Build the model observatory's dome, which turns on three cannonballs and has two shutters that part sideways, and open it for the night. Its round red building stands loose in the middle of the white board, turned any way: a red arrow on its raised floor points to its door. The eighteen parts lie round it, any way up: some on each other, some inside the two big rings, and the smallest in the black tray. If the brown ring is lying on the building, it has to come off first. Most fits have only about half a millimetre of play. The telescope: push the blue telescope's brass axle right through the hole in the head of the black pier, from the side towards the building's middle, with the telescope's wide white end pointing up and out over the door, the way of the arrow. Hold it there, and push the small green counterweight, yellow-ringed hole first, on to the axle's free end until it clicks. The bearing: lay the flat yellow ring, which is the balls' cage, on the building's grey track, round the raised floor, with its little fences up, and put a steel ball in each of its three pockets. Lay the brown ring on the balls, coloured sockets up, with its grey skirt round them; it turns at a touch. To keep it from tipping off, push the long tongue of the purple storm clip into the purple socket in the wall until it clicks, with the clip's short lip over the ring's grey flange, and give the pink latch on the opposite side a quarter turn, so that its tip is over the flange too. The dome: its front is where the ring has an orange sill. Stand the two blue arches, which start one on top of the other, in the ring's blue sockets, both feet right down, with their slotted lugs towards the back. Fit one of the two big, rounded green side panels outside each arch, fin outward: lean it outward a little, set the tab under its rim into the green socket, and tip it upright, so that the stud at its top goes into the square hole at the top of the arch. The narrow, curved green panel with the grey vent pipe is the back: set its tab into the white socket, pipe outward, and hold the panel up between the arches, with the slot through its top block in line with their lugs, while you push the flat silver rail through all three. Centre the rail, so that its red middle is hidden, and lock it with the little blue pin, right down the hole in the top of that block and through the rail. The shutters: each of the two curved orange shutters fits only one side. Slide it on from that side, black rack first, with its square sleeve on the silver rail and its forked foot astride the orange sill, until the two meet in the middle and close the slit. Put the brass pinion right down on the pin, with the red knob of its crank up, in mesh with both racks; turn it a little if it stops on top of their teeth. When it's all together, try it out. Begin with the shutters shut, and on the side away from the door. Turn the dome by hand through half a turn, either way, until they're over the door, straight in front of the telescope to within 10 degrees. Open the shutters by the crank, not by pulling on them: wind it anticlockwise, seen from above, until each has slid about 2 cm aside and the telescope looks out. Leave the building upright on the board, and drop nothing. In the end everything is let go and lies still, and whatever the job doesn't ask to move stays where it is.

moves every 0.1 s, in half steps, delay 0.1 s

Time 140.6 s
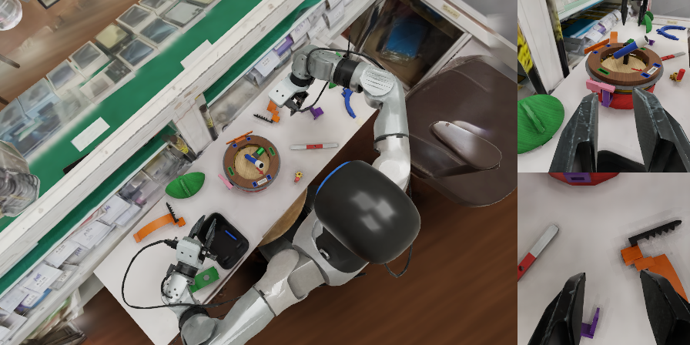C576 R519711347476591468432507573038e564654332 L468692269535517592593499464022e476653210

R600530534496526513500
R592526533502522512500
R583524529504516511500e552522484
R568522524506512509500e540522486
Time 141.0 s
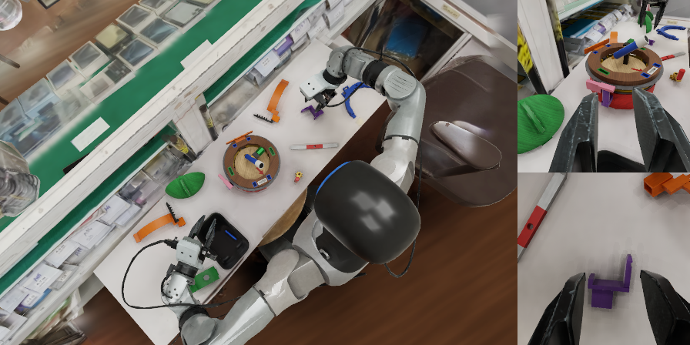C576 R538717352466589470444506583038e576656331 L468692269535517592593499464022e476653210

R557518524509508506500
R536514520511506504500
R527520511509504502500
R515516503
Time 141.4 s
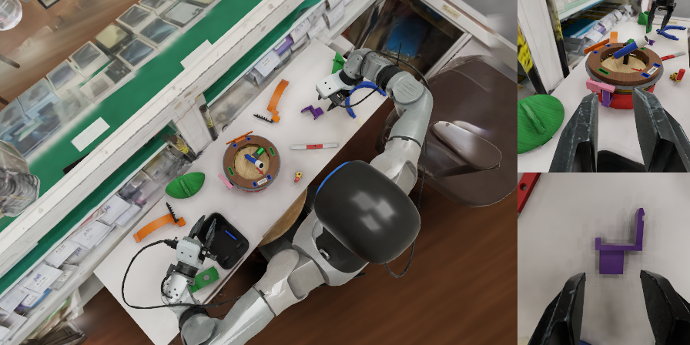C576 R547721356462589476448501586038e581659329 L468692269535517592593499464022e476653210

R511510502
R506506499
R508504498
R507504497
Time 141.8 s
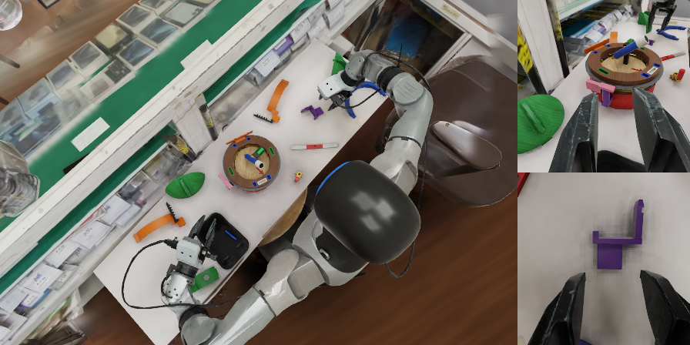C576 R547722356461589477449499586038e582660329 L468692269535517592593499464022e476653210

R507506497
R504502497
hold
hold
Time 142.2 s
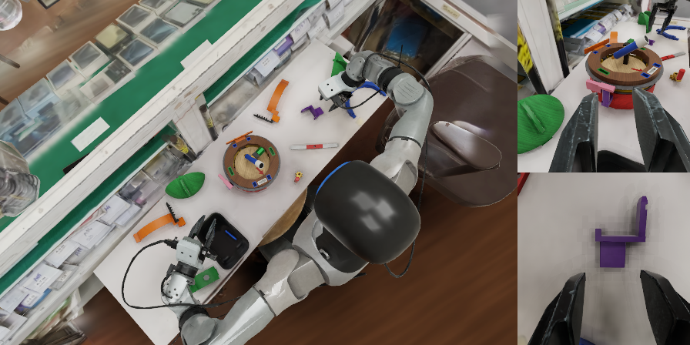C576 R548723356461589477449500586038e582660329 L468692269535517592593499464022e476653210

hold
R498514500500502498500
R492524500
R492526500502504498500
